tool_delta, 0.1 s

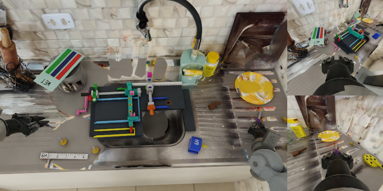R 518 940 379, 37 57 74, 90 -1 -44, 14. L -376 790 326, 37 79 49, 80 0 -60, 22. Camera 952, 0 88 48, 100 0 0

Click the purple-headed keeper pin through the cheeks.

R522492483501502500486 L500500500500500500500
